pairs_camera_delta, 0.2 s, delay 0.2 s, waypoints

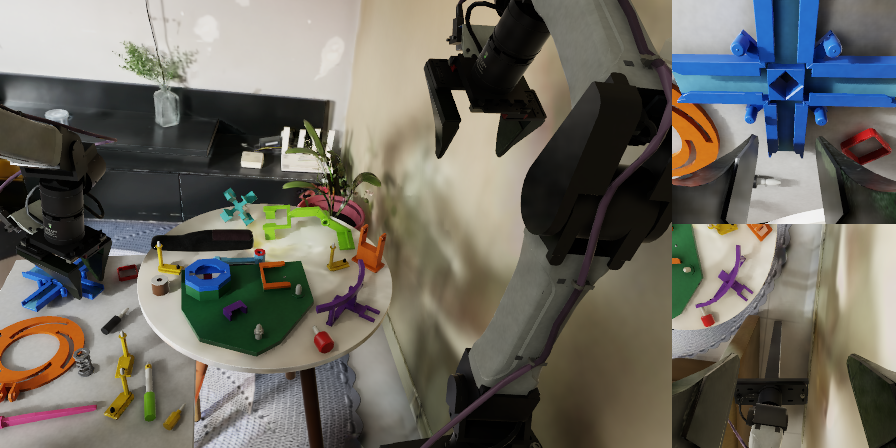R 185 -108 652, -19 48 85, 97 -4 24, 87. L -435 101 820, -26 79 55, 30 -48 82, 47. Camera 560, 11 -83 -55

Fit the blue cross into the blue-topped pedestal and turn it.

L: position x=-8 y=+5 z=+4 rotation rx=+0.5 ry=-0.1 rz=-0.1
